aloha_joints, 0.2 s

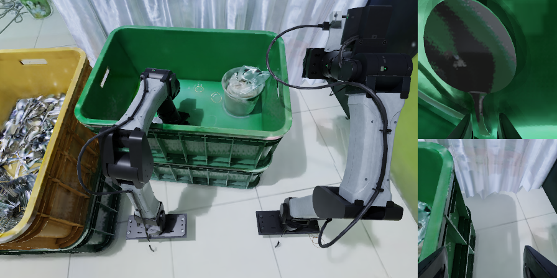R joints -4 81 117 -75 0 0, 330 -254 522, 78 -6 -62, -8 -100 0, 59. L joints -11 102 91 -93 18 -65, 255 126 259, -30 -26 -92, 82 -56 -11, 21. Camera -120 33 941, 48 0 -87, -3 -100 -2
[-0.194, 1.786, 1.587, -1.626, 0.313, -1.142, 0.22, -0.069, 1.414, 2.050, -1.305, 0.005, 0.003, 0.60]

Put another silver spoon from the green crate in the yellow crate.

[-0.200, 1.822, 1.573, -1.635, 0.312, -1.168, 0.22, -0.069, 1.414, 2.050, -1.305, 0.005, 0.003, 0.61]
